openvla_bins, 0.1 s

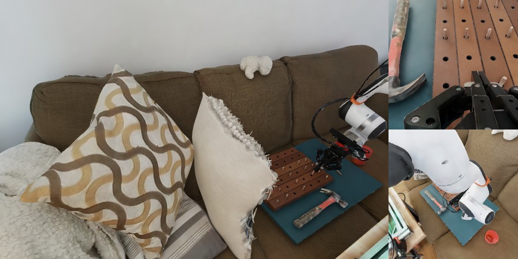R 549 179 1096, -76 64 4, -44 -56 70, 4. Camera 880, 5 -80 -60

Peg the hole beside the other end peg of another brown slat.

128 130 129 128 128 128 1
